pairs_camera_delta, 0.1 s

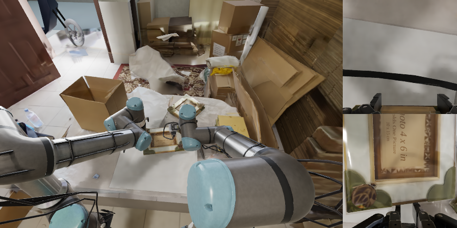R 79 139 969, 3 48 88, -11 -87 48, 23. L -176 169 958, -2 70 71, -12 -71 70, 88. Camera 917, 1 -69 -72

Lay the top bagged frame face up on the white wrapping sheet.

R: position x=-32 y=+87 z=-25 rotation rx=-0.1 ry=+5.6 rz=+6.2 grip=-1 | L: position x=-28 y=+57 z=+1 rotation rx=+0.3 ry=+6.6 rz=+5.9
